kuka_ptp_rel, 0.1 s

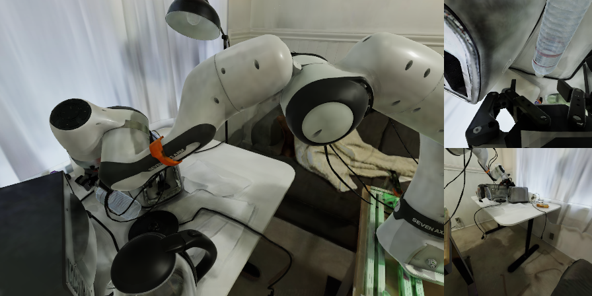R joints 30 65 -9 -52 -32 134 39, 826 288 126, 51 -29 -81, -6 93 -37, 75. Camera 223 560 552, 45 -73 -51, -85 -52 0

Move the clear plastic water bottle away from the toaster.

PTP_REL {A1 -0.02, A2 0.72, A3 -0.04, A4 0.86, A5 0.04, A6 -0.10, A7 0.06}
GRIP(76.2)
